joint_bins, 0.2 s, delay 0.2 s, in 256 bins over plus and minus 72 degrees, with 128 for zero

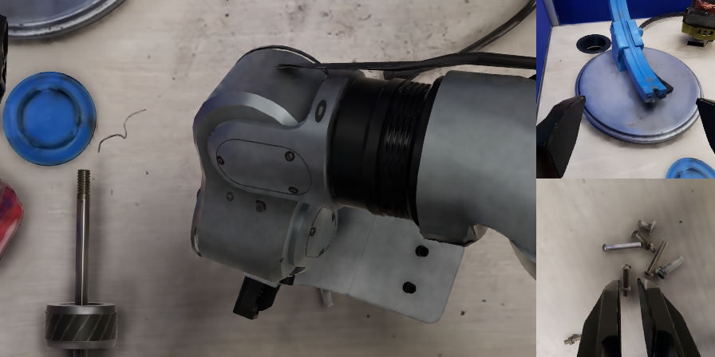R joints -95 -9 87 19 -53 -80 47, 169 -10 23, -7 -21 -98, -95 32 0, 11. L joints -3 8 32 -31 -1 37 -43, 286 223 92, 93 -22 -31, -22 -98 2, 82. Camera 172 -2 694, 5 4 -100, 5 -100 -4

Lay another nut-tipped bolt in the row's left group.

128 129 130 129 125 130 124 34 128 128 128 128 128 128 128 255
